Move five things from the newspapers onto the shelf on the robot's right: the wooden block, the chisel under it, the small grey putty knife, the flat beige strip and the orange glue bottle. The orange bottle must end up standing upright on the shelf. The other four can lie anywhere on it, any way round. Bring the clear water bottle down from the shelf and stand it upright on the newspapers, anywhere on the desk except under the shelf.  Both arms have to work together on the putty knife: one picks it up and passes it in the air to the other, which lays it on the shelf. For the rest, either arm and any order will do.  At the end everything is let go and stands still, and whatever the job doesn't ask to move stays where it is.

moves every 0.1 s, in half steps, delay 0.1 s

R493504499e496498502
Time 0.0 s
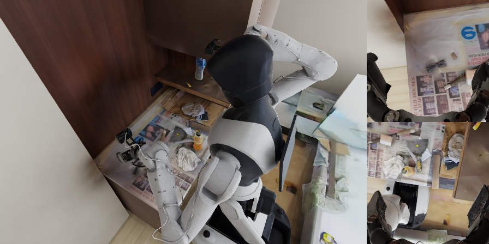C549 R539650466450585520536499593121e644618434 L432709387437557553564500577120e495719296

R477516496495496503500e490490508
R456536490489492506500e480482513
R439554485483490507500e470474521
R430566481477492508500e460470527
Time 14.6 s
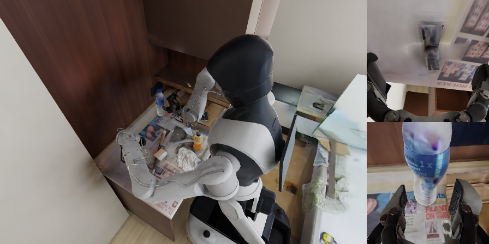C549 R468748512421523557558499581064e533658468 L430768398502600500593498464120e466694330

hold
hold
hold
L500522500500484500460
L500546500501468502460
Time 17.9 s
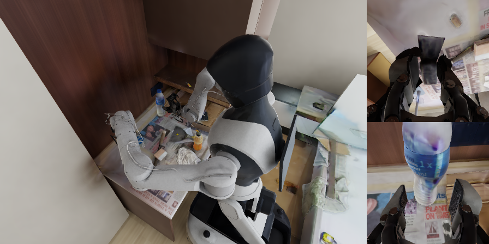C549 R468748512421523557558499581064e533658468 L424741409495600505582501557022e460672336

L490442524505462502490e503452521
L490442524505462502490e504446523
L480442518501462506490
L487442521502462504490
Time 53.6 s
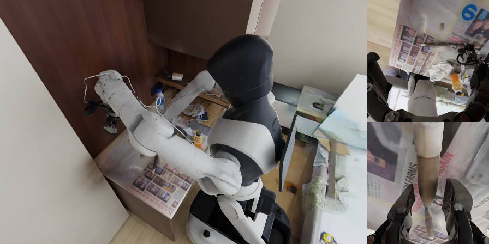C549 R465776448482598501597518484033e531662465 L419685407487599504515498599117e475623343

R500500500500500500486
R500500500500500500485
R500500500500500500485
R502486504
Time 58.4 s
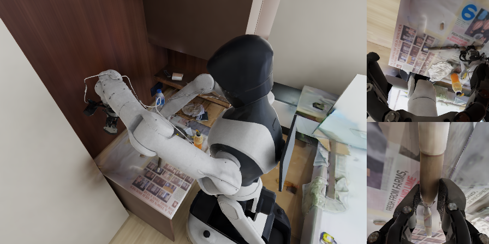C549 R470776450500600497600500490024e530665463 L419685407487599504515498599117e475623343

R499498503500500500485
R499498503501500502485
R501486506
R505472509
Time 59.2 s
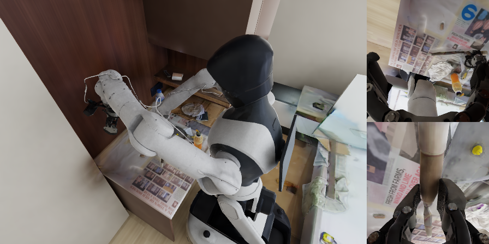C549 R474765456505600499600495496024e532656463 L419685407487599504515498599117e475623343

R540412565509480484490e490394398
R548406588517476481490e491408384
R553400601519476480490e506430419
R553402596516476480490e515446457
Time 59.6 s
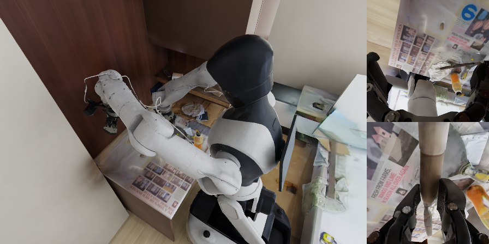C549 R483749467517598505598482512024e532641452 L419685407487599504515498599117e475623343

R549410585514480481490
R548418574511480483490
R549420571508480482490
R549422571508480482490e516468484
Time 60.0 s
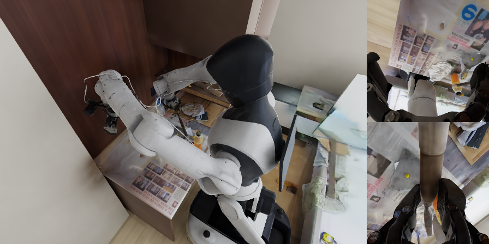C549 R493731485530594518591467526024e536632448 L419685407487599504515498599117e475623343

R550422573508480482490e515470478
R551420577513478482490
R551420577511478483490
R551422572510480481490
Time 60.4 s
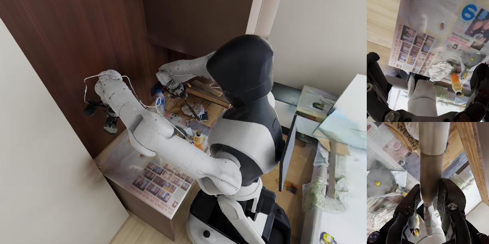C549 R503715500538588529580453538024e539626445 L419685407487599504515498599117e475623343

R552422574510480481490
R552424574508480482490e531470510
R550430566508480482490e529472511
R542440555508480482490
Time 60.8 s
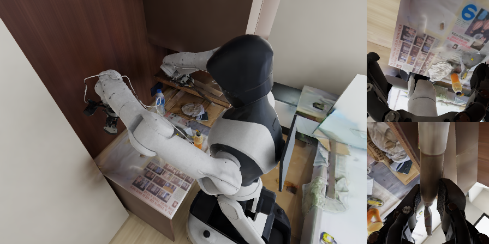C549 R512701514544580540567441545024e543622445 L419685407487599504515498599117e475623343

R523468529506488490490
R509490509
hold
hold
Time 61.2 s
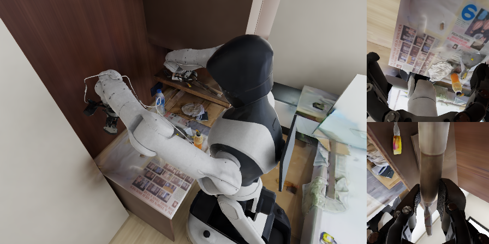C549 R517693521546575547558434548024e546619445 L419685407487599504515498599117e475623343

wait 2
R508508514501498497490e495504503
R526530552506490490490e486516508
R555556591508484482490e473532513
R580572607508482477490e466542517
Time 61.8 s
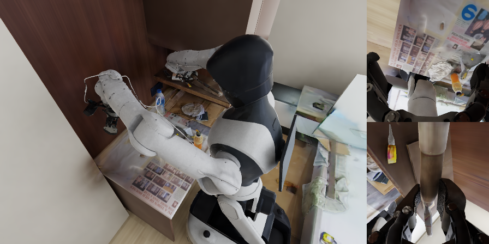C549 R519697528545572552553431549024e544621446 L419685407487599504515498599117e475623343

R587570603508482477490e466546517
R579558582505484481490e471542514
R555538550502490487490e482528508
R527514520e490514503
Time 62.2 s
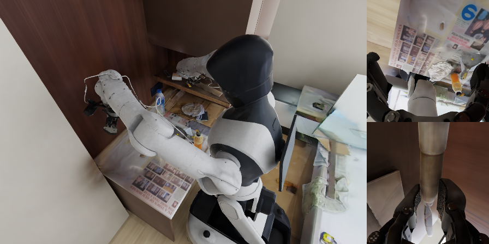C549 R533709546546564561537423552024e539628448 L419685407487599504515498599117e475623343

R507502505
hold
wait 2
R503508501
R503514501
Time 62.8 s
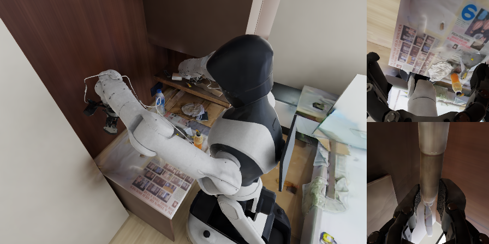C549 R534710548547563562536423552024e538630449 L419685407487599504515498599117e475623343

R503514501
R502512499e513492523
R504502503500502500514e519486526
R504494503499502503513
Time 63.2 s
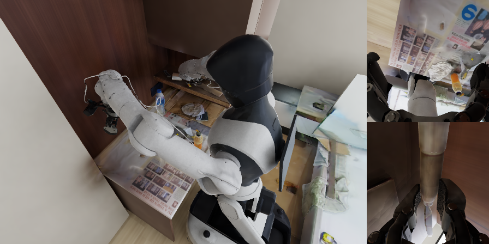C549 R535713548548563562535422552025e538630451 L419685407487599504515498599117e475623343

R496480497501500502518
R491476487500500500510
R475466468498500501506e516474487
R465458453e519470480
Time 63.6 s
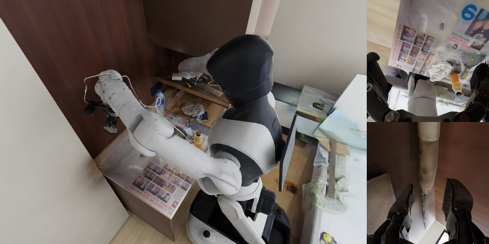C549 R534708547548563562535422552043e540627451 L419685407487599504515498599117e475623343

R474474469
R490492490
hold
hold
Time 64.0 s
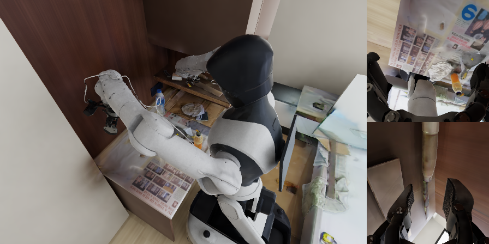C549 R530704542547563562536423552044e542624448 L419685407487599504515498599117e475624343

L495514503499506503500e495506498
L481552515498524508500e480528497
L470600537500548516500e462558493
L475634566506566519500e450584489
L494640597518576520500e447600483
